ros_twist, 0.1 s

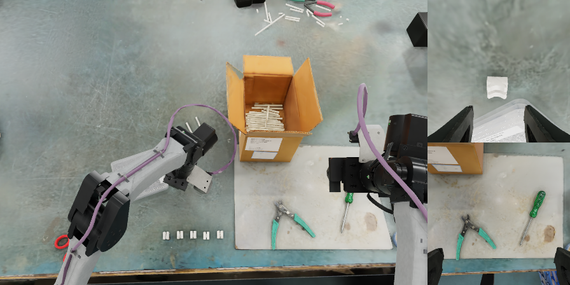R 275 -349 299, 44 -1 -90, 0 -100 1, 90. L 370 57 44, 9 22 -97, -94 35 -1, 40. Camera 12 -48 907, 49 0 -87, 0 -100 0

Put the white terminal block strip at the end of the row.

right_twist: {linear: {x: 0.000, y: 0.000, z: 0.000}, angular: {x: 0.00, y: 0.00, z: 0.00}}
right_gripper: {position: 0.090}
left_twist: {linear: {x: -0.001, y: -0.004, z: 0.003}, angular: {x: 0.00, y: 0.00, z: 0.00}}
left_gripper: {position: 0.041}
